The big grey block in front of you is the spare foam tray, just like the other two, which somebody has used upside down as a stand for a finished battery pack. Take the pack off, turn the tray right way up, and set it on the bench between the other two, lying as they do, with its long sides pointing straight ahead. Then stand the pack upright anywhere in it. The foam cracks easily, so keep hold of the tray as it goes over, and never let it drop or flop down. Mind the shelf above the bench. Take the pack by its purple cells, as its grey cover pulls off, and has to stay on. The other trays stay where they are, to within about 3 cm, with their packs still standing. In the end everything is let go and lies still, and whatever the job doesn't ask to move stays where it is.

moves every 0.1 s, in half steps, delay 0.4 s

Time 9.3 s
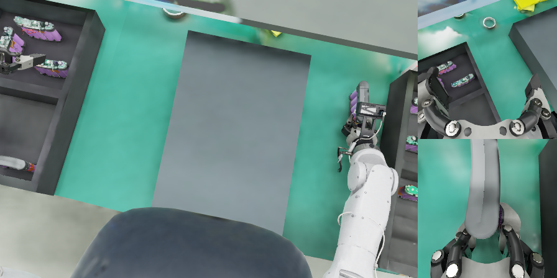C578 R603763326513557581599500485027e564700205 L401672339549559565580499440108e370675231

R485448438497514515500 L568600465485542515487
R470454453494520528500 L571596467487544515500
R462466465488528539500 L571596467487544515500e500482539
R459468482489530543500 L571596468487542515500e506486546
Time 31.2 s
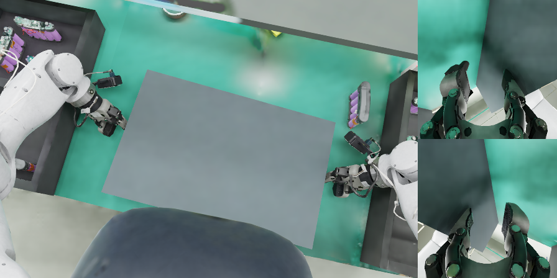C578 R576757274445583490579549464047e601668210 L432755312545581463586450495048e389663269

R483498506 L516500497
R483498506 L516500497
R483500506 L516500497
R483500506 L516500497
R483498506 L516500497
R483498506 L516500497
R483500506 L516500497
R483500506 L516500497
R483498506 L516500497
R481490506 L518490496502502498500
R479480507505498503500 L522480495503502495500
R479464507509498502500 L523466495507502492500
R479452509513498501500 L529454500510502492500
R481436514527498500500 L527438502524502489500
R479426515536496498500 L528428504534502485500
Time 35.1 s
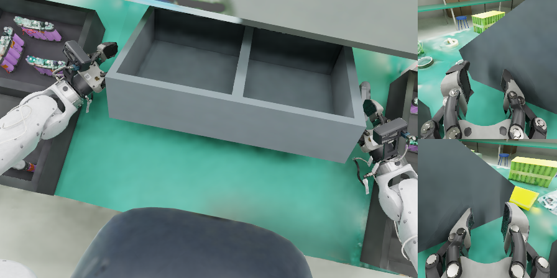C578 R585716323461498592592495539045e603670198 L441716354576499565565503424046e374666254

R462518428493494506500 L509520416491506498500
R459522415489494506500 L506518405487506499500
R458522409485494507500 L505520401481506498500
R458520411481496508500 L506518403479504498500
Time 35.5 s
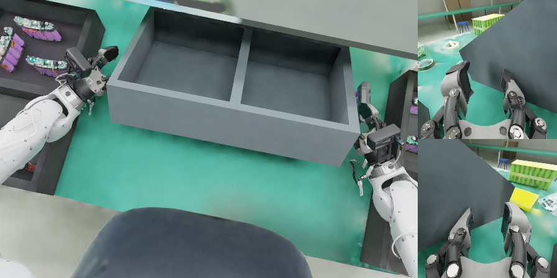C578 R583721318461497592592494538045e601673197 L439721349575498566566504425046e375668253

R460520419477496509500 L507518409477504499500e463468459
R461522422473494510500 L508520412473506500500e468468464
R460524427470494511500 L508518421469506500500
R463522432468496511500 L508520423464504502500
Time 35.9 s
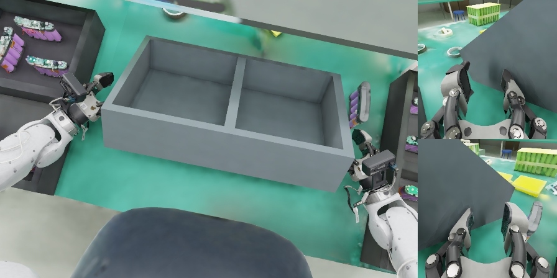C578 R579726300462506592592501538045e605666187 L435727332575508566566497425046e366662245

R465526440466496511500 L512524430464504502500
R466528446466496511500 L512526434464504502500
R467532452466496513500 L512530442464504502500
R468536456466496513500 L515534446464504502500
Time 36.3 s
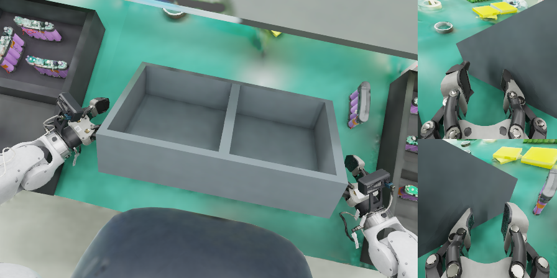C578 R576733285461525588592515536045e609657180 L432733317574526562567483427046e360654239

R470536465466498513500 L517538455464504502500
R471536471466498513500 L516536462464504502500
R472534482468496513500 L517534474465502501500
R475534489470496513500 L518534478465502501500
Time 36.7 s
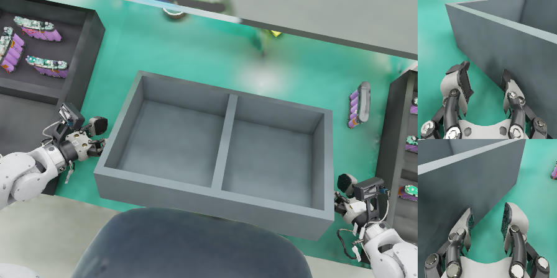C578 R574743275459546579591530530046e611651178 L430742306572546552568468434046e358649238

R481530498474500512500 L519532486469500500500
R484524503475502509500 L519526492474500502500
R485518507478502505500 L519520494478498503500
R488512511480502502500e495522503 L518514498480498504500
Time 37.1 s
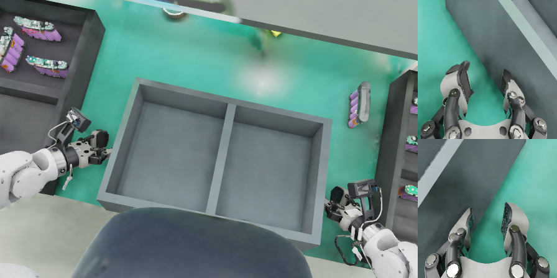C578 R572754267455563563588543520046e610651178 L428752299568563537571456445046e358649239

R492506512484504501500e494518501 L514508499485498505500
R494502509488504503500 L511504504489498504500
R499502504492502502500 L503500505493498504500
R506500501496502499500 L497498507497498503500
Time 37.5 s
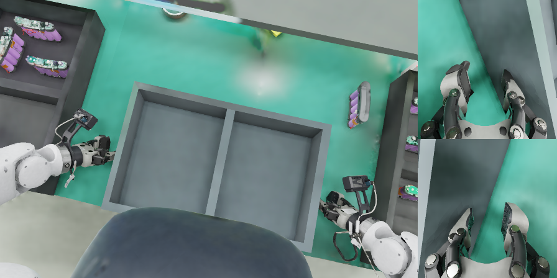C578 R572760265456574550588547509046e610654180 L428759297563573525575451456046e359651240

R515494501 L490492508
R523486501 L482486512
R517490504 L488488511
R511496504 L495494507
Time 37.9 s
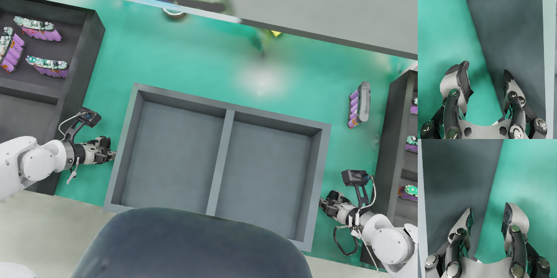C578 R572761266457577546588547504047e610656180 L427760298560577522577451460048e360652241

R503498503 L501496504e498506492
R503498503 L501496504
R503498503 L504498501
R503498503 L504500499
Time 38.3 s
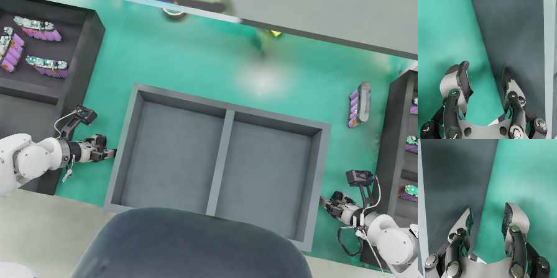C578 R575760265457578546588547503047e610654180 L425758299560577522578451460048e359651241

R503498503 L504498501
R503498503
hold
hold
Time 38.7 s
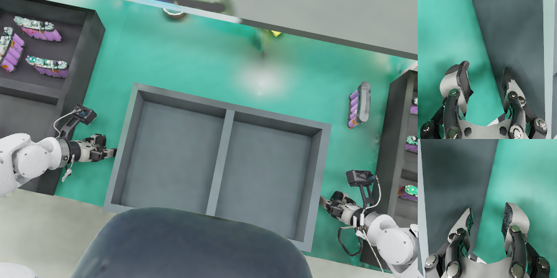C578 R575760265457578546588547503047e610654180 L425758299560577522578451460048e359651240

hold
hold
R508490507503502495513 L497474503502498502513
R513482514504504491513 L493450504503498503513
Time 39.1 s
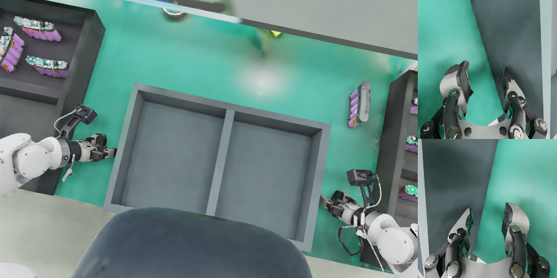C578 R575759266457578546588547503047e610654180 L425758299560577522577451460048e359651240

R519470522507506486507 L488412509507496505507
R525462529510508481500 L486386511509494506500
R531458538512510479500 L504374509516492509500
R532458544511510477500 L523376503519490512500
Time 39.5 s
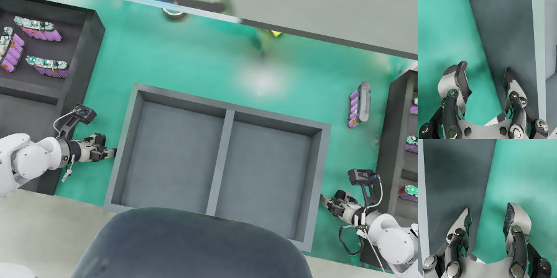C578 R577758267460578548590544502058e610653180 L425753299559577523578452460059e357645239

R530466555510508479500 L575420486519490512500
R527476562511508483500 L614464480522490516500
R524486566511508485500 L642492466521494512500
R522492567509506486500 L647500469521494510500
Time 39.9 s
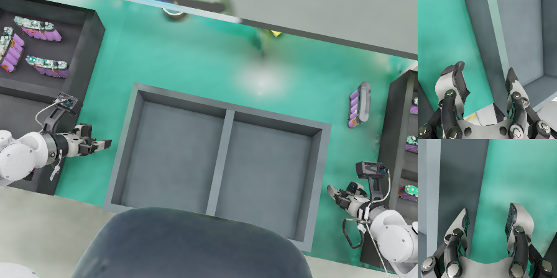C578 R584751275477580556596529497059e611650179 L425730301551579535585462462060e354634236

R523492569507506486500 L644510465517492511500
R523492571507508486500 L646508465517492511500e605728474
R523492571510508488500 L644510465517492511500e646742409
R521494571510506488500 L637518471515480515500e688732384
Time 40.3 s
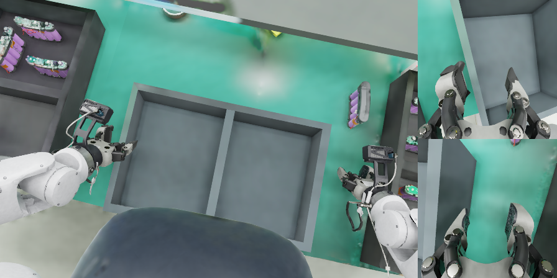C578 R591747287490578562598517494059e610654182 L447727297534578553592482466060e359645238

R522494565507506486500 L640522468509472514500e719706384
R517494560508506488500 L648522464503468514500e736672398
R512498547507504492500e483534524 L651522460492468512500e738634410
R508500537503504493500e484530520 L650520458486472509500e731594422
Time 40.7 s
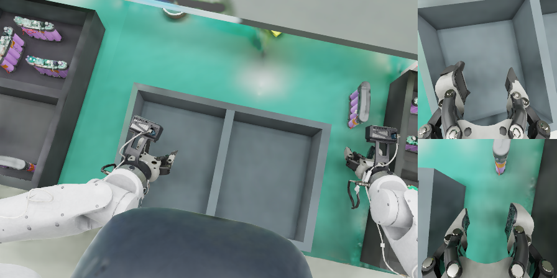C578 R597746301502575566599507489059e608662188 L471728292531574560592492462060e375676237

R505500523 L623512462484482503500e680552435
R499500516502502500500 L578506473487492499500e608518452
R502498508 L525506493496496501500
L504504499
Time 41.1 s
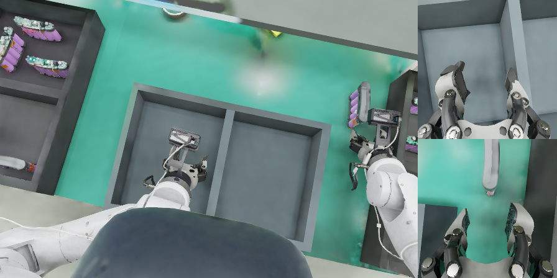C578 R601745311511572569599500485059e605667194 L492732288516575564597500475060e402696226

L500504500
hold
hold
hold
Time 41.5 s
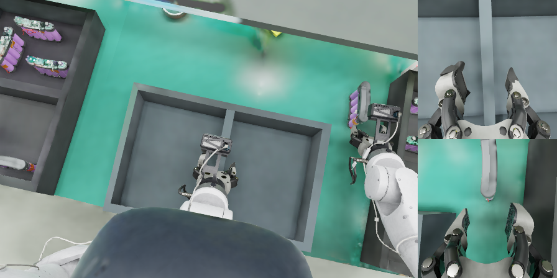C578 R602745313511571569599500484059e604669195 L502733285514578560598498479060e421701219

hold
R501520514 L500516502
R503538526500502500500 L501532506
R504558536500504500500 L499544506498498502500e518500461
R503568544500506500500 L500550508e528500449
R500562539 L501552504498494498500
